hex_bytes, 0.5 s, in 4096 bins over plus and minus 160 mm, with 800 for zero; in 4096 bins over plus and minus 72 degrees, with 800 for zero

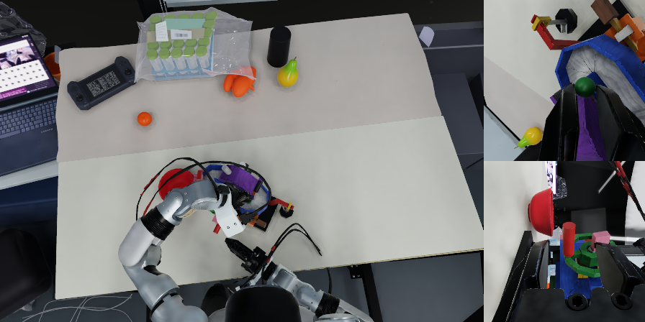R -37 941 139, -81 0 58, 0 -100 -1, 36. L 5 865 229, 56 82 14, -78 58 -25, 14. Camera 1021, -1 93 36, 100 1 0

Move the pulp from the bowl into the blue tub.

8008008008008008008E97DA8179608017EB7DFFFF
